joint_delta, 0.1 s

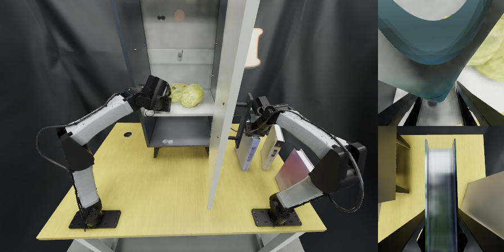R joints 14 78 78 -61 8 13, 321 -339 221, 49 -1 -87, -1 -100 1, 36. L joints -47 104 118 -51 -33 -17, 396 115 364, 86 -12 -50, -18 -98 -6, 58. Camera -250 -5 723, 79 -1 -61, -1 -100 0

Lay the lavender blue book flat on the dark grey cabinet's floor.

R499500500500499500464 L500482512535491505501
